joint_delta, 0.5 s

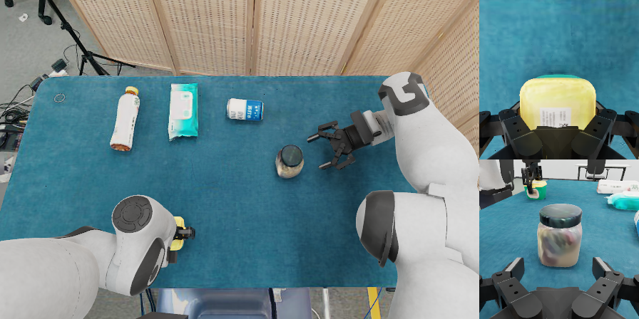R joints -2 62 -19 -74 62 75 165, 591 -198 57, -34 86 -37, 93 37 0, 85. L joints -3 3 -5 -170 2 172 120, 312 203 36, -1 0 -100, -9 100 0, 66. Camera 234 5 876, 36 3 -93, 8 -100 0

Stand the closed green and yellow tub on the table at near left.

R501499497499502498503500 L500494496497499498498460
